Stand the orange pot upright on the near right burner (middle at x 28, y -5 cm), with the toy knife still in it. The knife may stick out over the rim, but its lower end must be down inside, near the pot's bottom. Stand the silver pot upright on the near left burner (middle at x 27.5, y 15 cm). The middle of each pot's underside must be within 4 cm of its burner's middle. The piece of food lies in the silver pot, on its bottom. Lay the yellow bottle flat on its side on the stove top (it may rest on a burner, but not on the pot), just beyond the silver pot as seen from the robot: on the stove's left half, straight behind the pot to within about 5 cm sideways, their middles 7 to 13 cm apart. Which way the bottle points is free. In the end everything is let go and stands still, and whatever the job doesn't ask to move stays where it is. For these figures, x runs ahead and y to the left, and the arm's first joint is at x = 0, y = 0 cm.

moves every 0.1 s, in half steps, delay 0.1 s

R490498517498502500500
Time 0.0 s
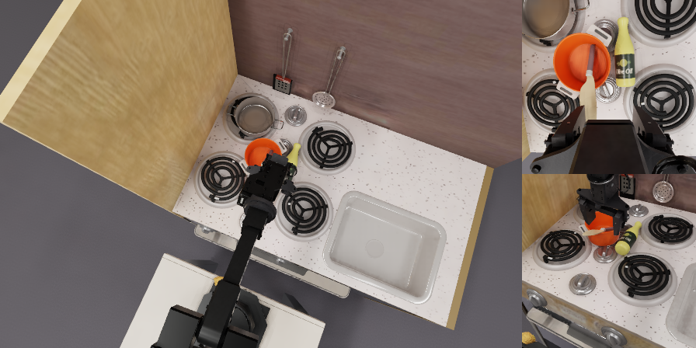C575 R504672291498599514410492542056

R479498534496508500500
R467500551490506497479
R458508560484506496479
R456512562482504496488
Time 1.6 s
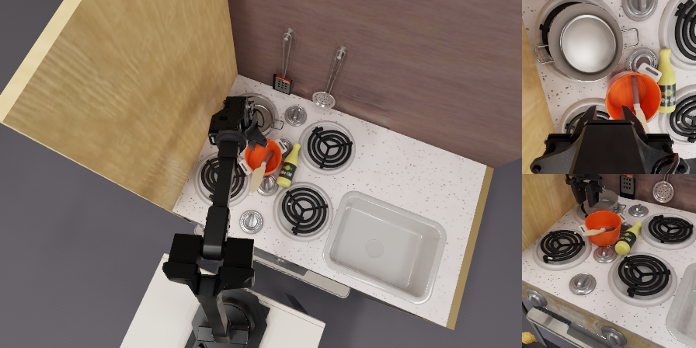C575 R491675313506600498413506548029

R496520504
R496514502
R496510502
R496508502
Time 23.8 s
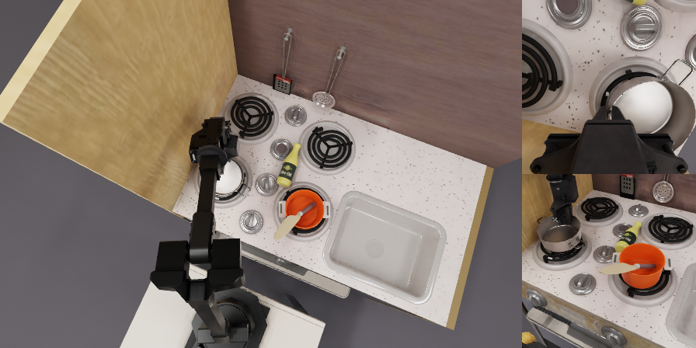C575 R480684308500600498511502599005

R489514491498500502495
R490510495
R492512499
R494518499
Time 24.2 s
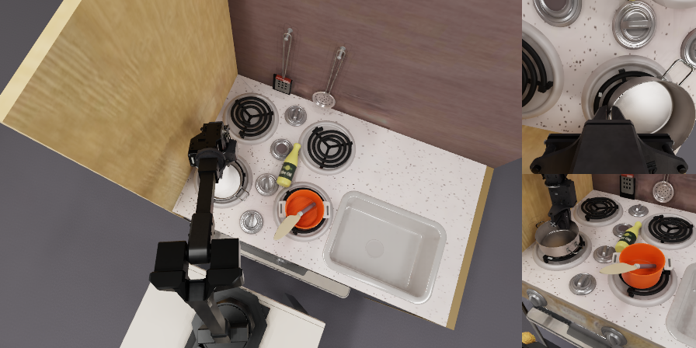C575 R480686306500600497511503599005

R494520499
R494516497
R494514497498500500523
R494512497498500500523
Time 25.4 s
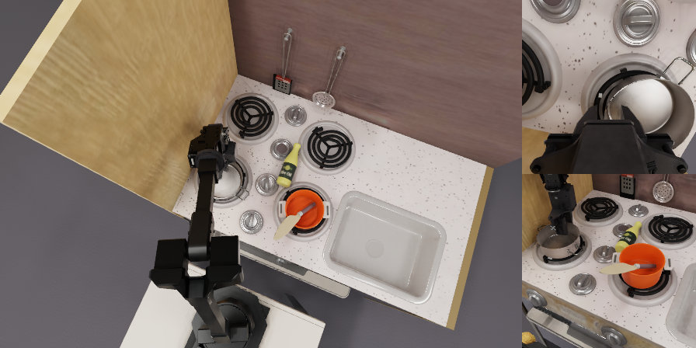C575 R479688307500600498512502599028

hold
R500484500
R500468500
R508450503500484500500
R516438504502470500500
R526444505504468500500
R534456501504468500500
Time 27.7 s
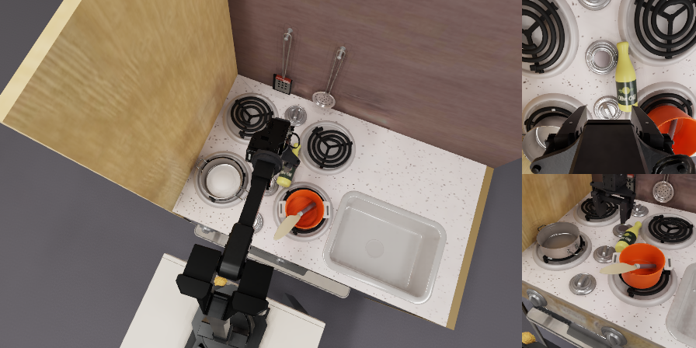C575 R508677303500600497410501543052

R537514496500488500500
R528510497500490500500
R524510496
R518510498502500498500
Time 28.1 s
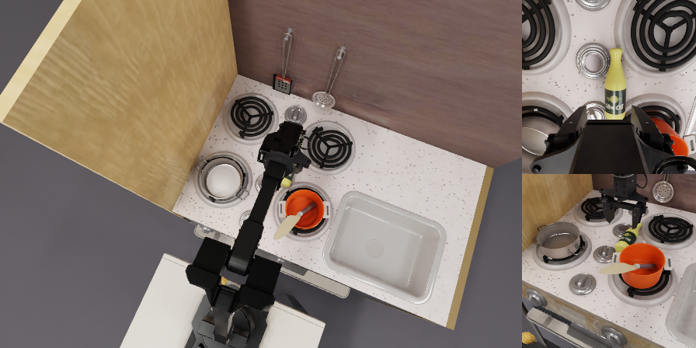C575 R512679302500600497407501536052

R514512497
R514512497500498500500
R517514496
R515510495
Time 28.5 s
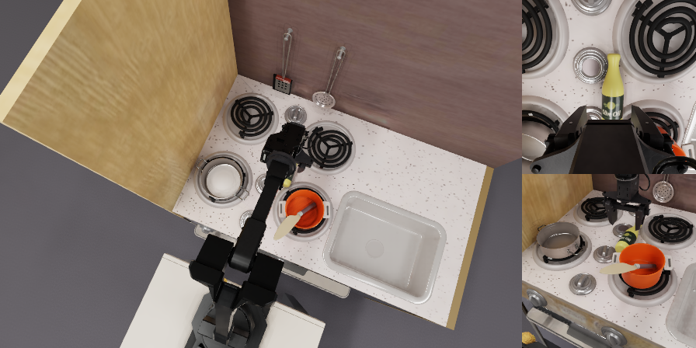C575 R514681303501600498406501534052

R511504495
R509502495
R509500495
R508500497
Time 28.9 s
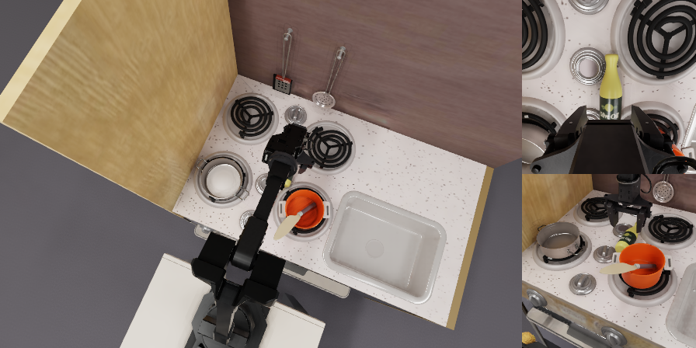C575 R514682303500600498406501534052

R508500497
R506500497
R504500498
hold
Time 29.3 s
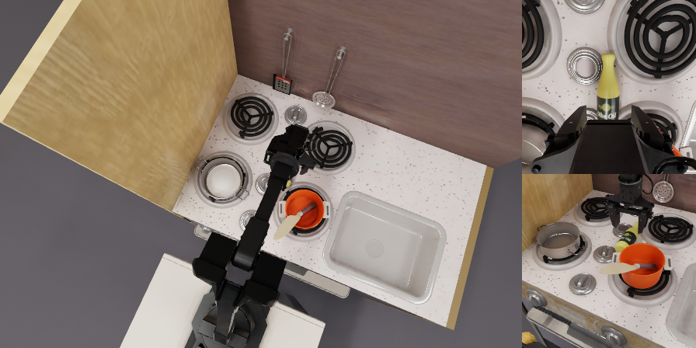C575 R515682302500600498406501535052

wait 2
R498512502
R496526502
R496540500
R494548497
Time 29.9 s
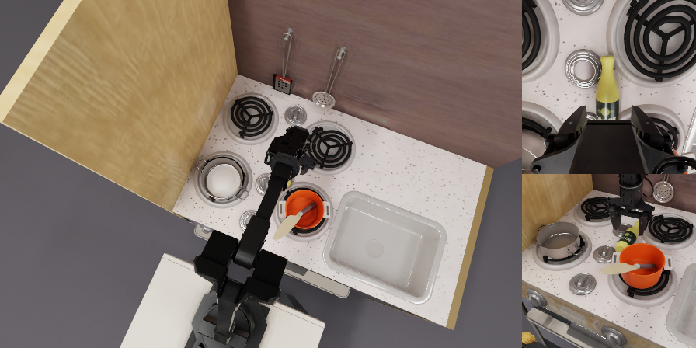C575 R515686303501600499406501535052

R494542497
R494530497
R494514499498498500466
R494504499498498500466
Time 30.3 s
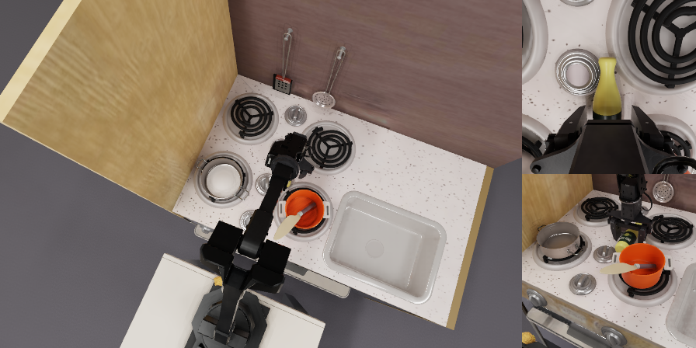C575 R515692302500600498406501535039

R496500502500500500479
R496502500500500500487
R496500502500498500487
R496500502500498500488
R498480502
R498460500
R500450500
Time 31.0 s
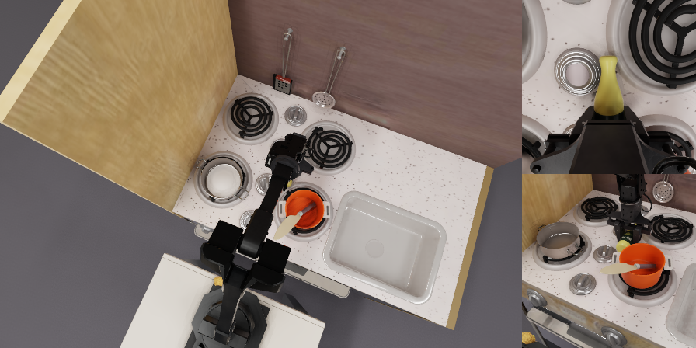C575 R515692302500600497406501535031

R499440506
R501460506
R502480504
R498492502
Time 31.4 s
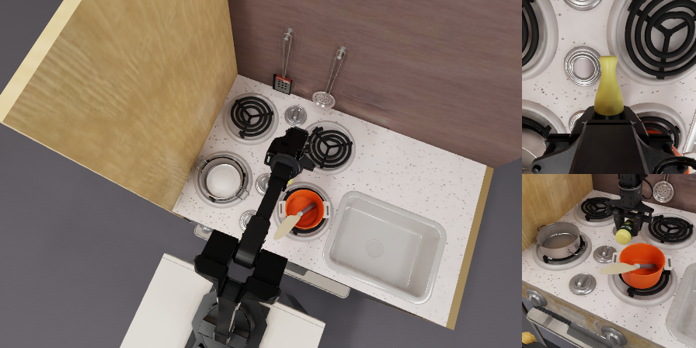C575 R515685302500600498406501535031

R498492502
R500492500
R500492500
R500494502
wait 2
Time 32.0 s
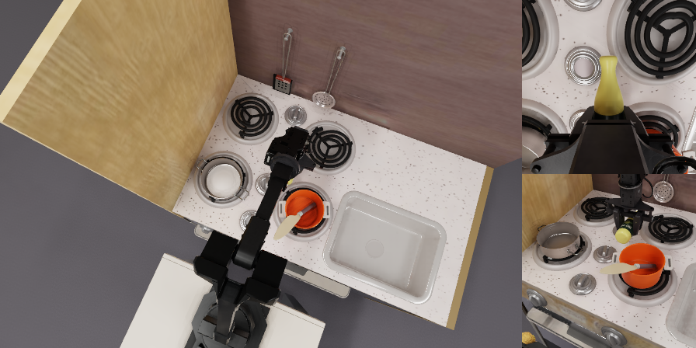C575 R515684302500600498406501535031

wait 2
R485498507500492500490
R473498513500484502490
R464500517500470504490
R464502517500462504490
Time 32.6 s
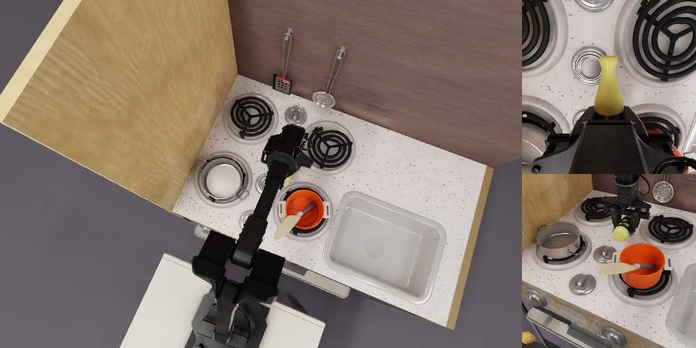C575 R513683303500600498404501528031

R467506513498462504490
R466506515497460506490
R467508513497460506490
R467510511497462506490
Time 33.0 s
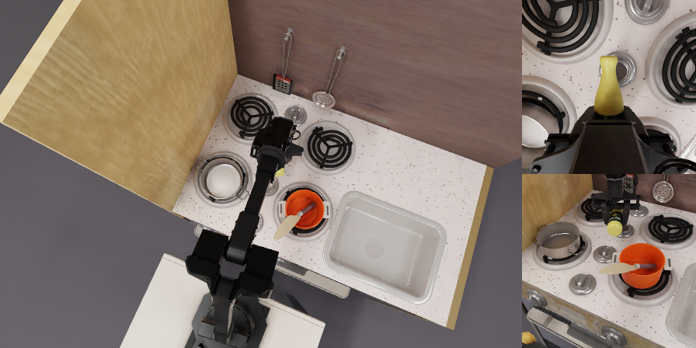C575 R506682306499600498400499496031

R465510513497462506490
R467512513497462506490
R467512513497460506490
R467512513497460506490
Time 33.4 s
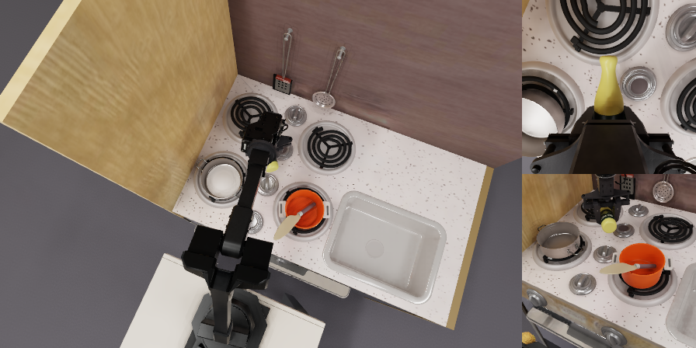C575 R501683308497600496405496468031

R465512513497462506490
R465512511495462506490
R467512511495460506490
R467514513497460506490
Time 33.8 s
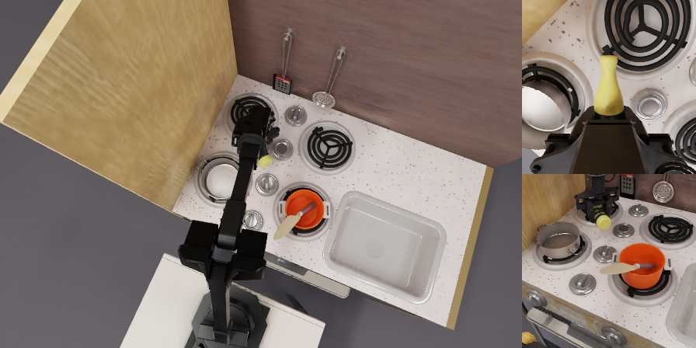C575 R497683310496600494416493446031

R467516511497462506490
R467518509495462506490
R467518511495460506490
R467522511497460506490
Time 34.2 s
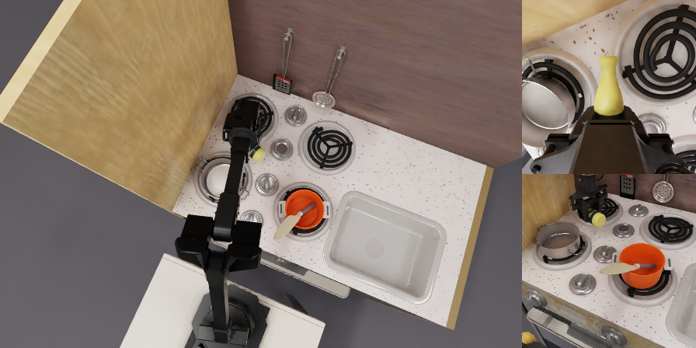C575 R492684312495600492435491424031

R477518506498478504490
R482520502498488502490
R485520505498488502490
R483522504498488502490
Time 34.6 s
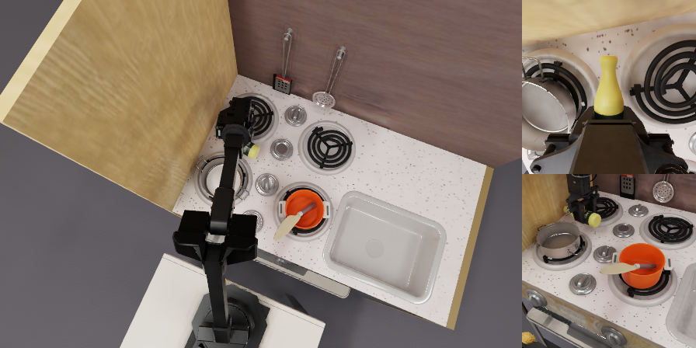C575 R488686313495599490448489415031

R484522502498490502490
R488516501498494502490
R494516501
R496520502
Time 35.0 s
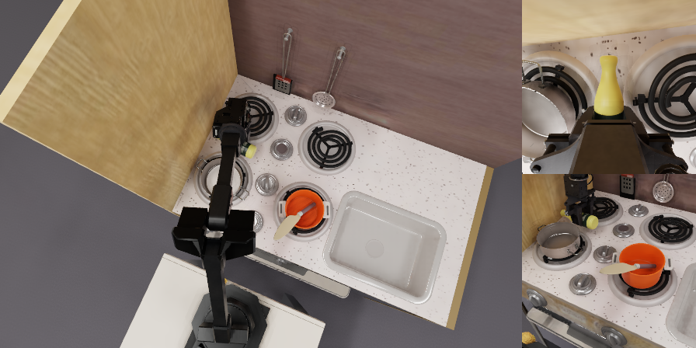C575 R487688313495599489453488413031

R496524500
R496520500
R496512500500498502517
R496510500500500500517
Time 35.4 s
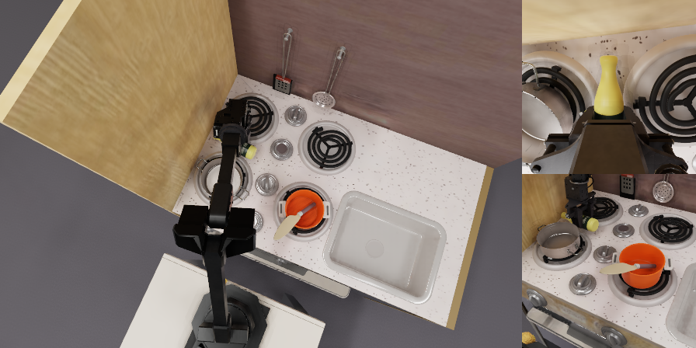C575 R487690314495599488453487413033

R496510500500500500511
R496510500
R496508502
R496508500
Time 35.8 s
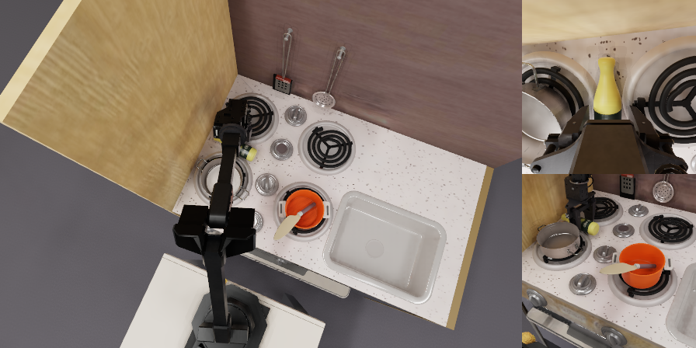C575 R487690314495599488453488412046

R496506500
R498504500
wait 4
R500482502
R502462504
R502440484500508500500
R501422466500514498500
R499426448502520496500
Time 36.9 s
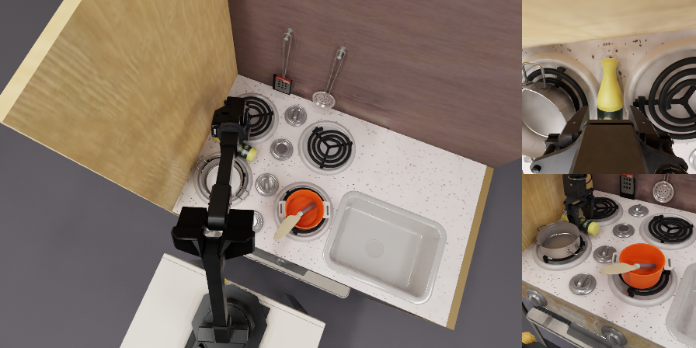C575 R486686313495599488452487413046

R498444436505524494500
R497456429503524494500
R498464460505514494500
R498474458505512494500
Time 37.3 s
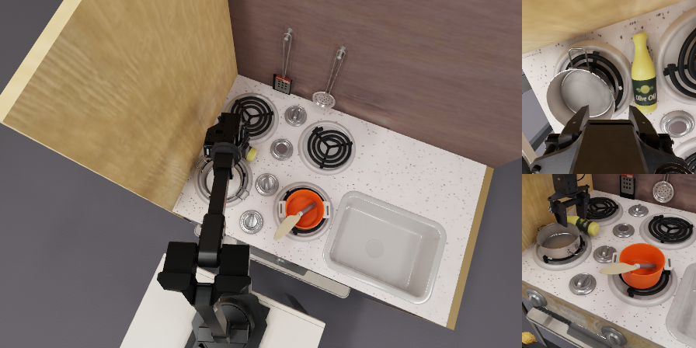C575 R484678300495599487438487422046

R496482437503520494500
R495478425503524494500
R498478454507514495500
R498482454505514494506
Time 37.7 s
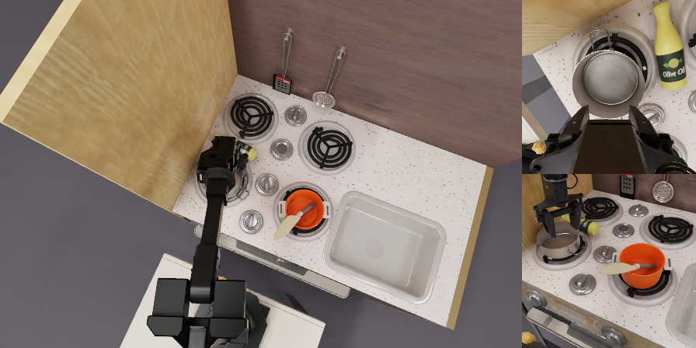C575 R482677289496599488428489432046

R496488437503520492506
R495488427503522492500
R498488454505512494500
R501492452505512494500
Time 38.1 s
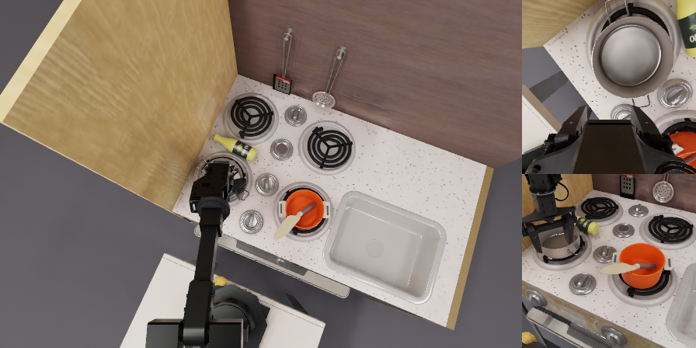C575 R480676278497599489418491443052

R498496438505522492500
R495496427503522492500
R496492453505512494500
R498496454505512494500
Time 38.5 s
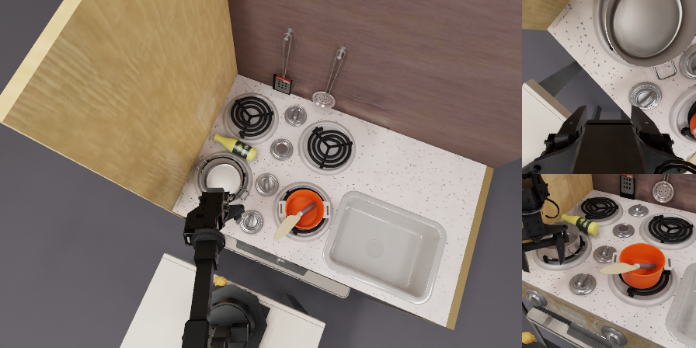C575 R479677266498599489411493456052

R498502438505520492500
R495504427503520492500
R498498456505510494500
R500500464505506494500
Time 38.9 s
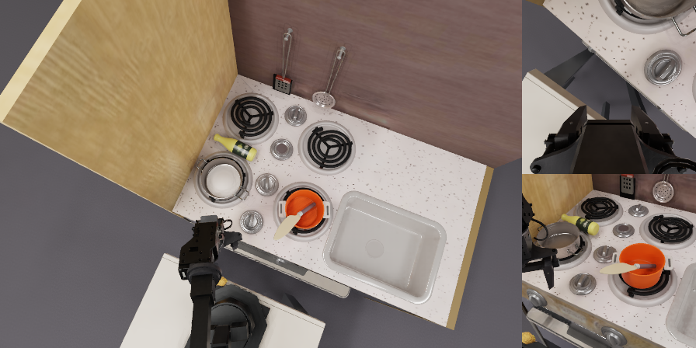C575 R477679255500599489405496469052

R498504458505508494500
R498504458504506496500
R499502466504504496500
R501502472504504496500
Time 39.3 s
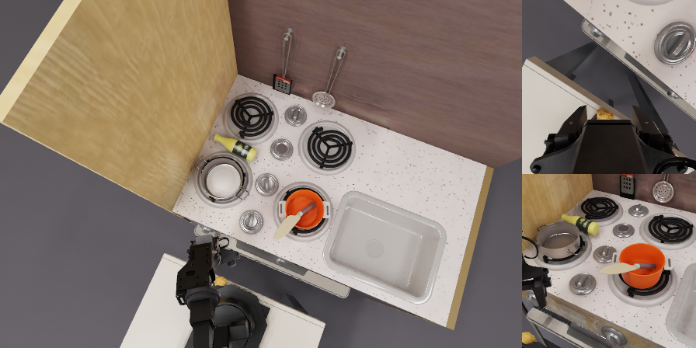C575 R476681247501599490403498475052

R502500480
R503502486
R503506486502500498500
R503506488
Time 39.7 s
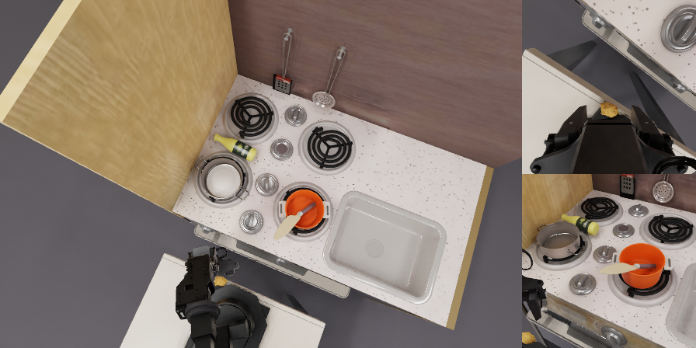C575 R476682243501600490403499477052

R503506490
R503506490
R503504492
R502500496
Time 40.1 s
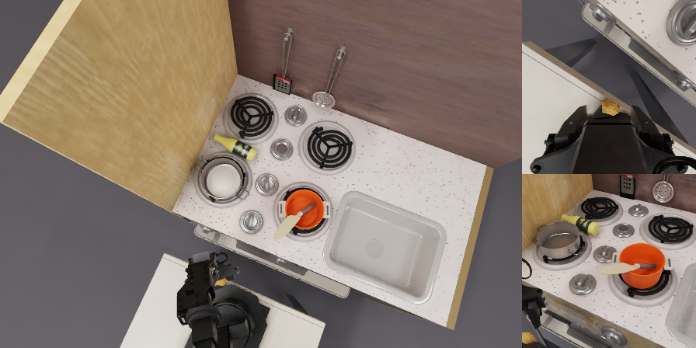C575 R476684241501600490403499477052

R504498498
R504496500
R504498500
R504498500
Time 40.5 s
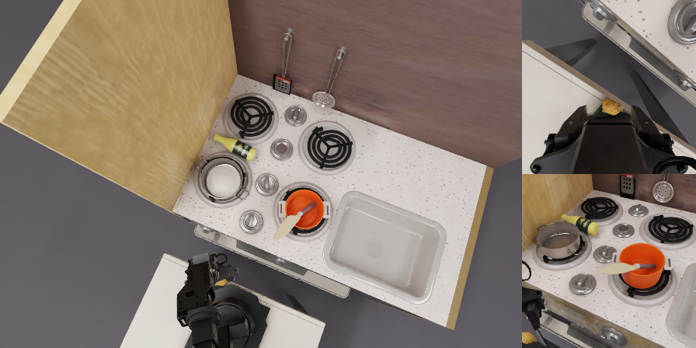C575 R476684241501600491403499477052

R504498500
hold
hold
hold
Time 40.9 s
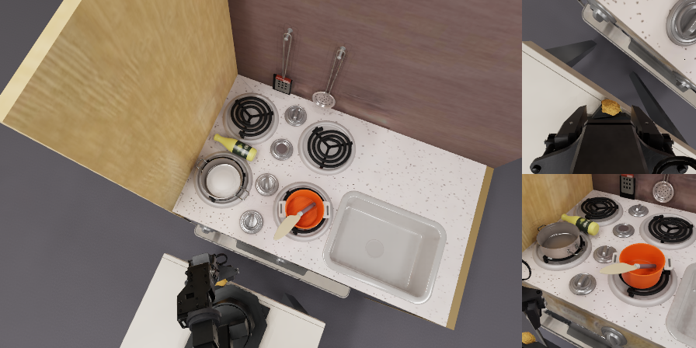C575 R476684241501600492403500476052

hold
R502512498500502498500
R502522496
R503534494
R503542492
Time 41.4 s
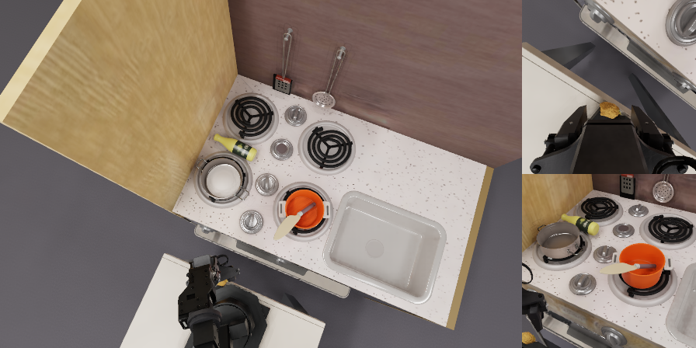C575 R476686241502600494403500477052

R503534492494500499500
R503526492494500499500
R500514496496502500460
R501506494496502500460
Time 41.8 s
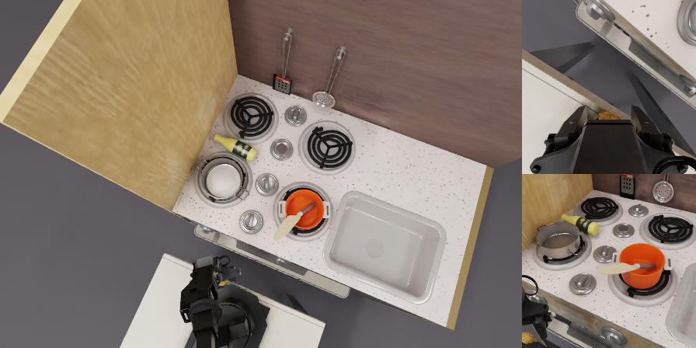C575 R476692240502600493403500477038

R500502496498502500472
R500502498498502500482
R500502498498500500482
R500502496498500500482
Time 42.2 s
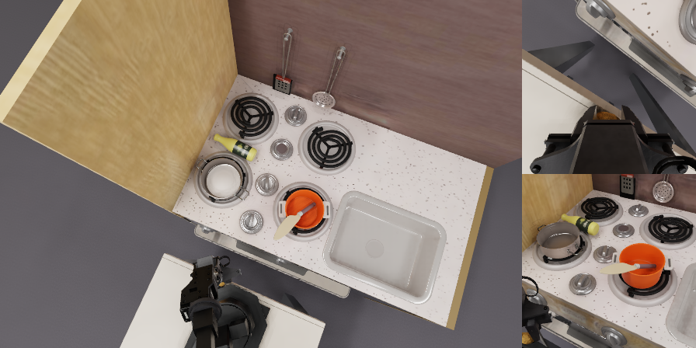C575 R476692240502600493403500477029

R500482500
R500462502
R499452506
R497448514
R497466512
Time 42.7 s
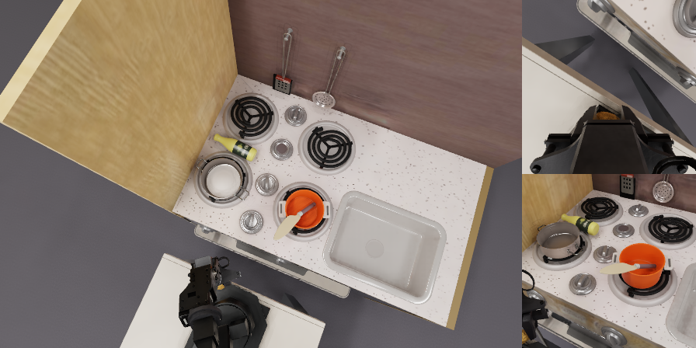C575 R477686239503599490403500477029

R499486508
R500494504
R500496504
R500496502
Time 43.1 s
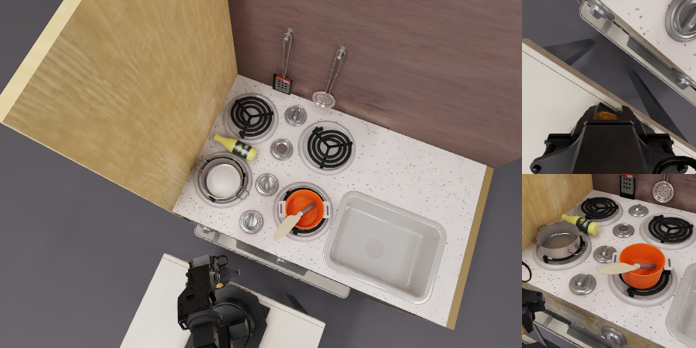C575 R476684240502600491403500477029

R500496502
R500496502
hold
hold
hold
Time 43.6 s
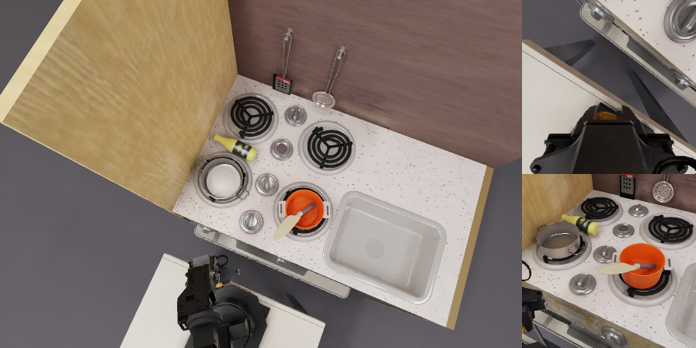C575 R476683240502600492403500477029

hold
R501492514
R501482528
R503482549
R504486563
R504490559
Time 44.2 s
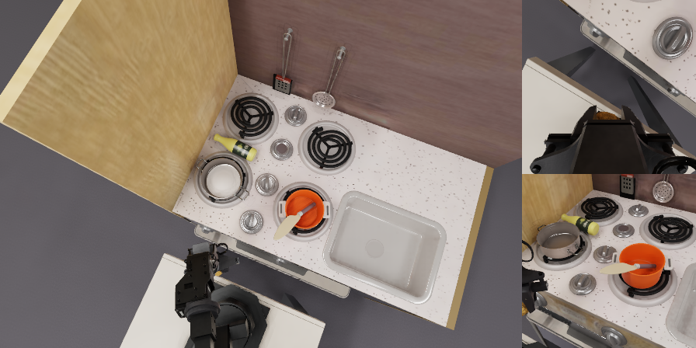C575 R476679250502600494402500478029

R504492561498502500490
R503494569
R503496569500500500490
R503502569
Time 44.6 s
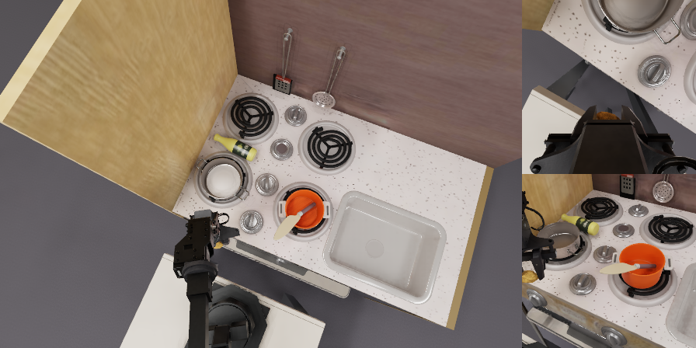C575 R476676261501600495402500479029

R503504571
R503506571500500500490
R503514571
R503520571
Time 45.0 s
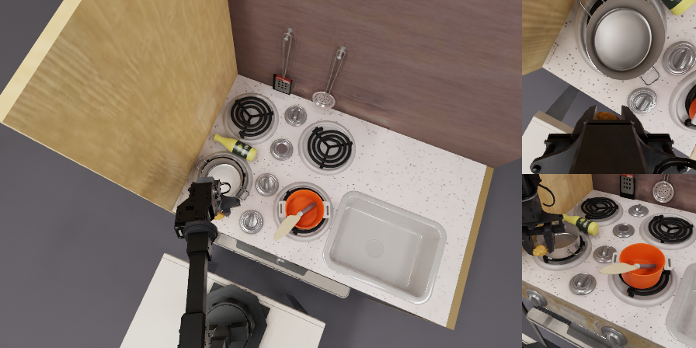C575 R477675277501600496402500479029

R503524571
R504534559498500500490
R504540543
R503538532
